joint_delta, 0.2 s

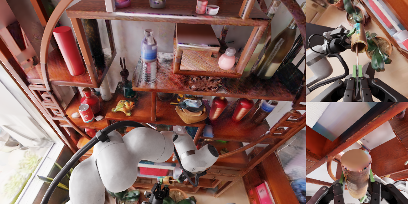R joints -53 -86 149 -110 -43 98 31, 293 -2 -18, 87 -31 39, 0 77 63, 50. L joints -14 23 -45 -121 22 114 -122, 269 -84 104, -12 35 -93, 76 -58 -31, 7. Camera -57 65 1099, 69 5 -72, 8 -100 2

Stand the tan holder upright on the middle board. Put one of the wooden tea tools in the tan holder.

R500500500500500500500460 L512503521457525560506493
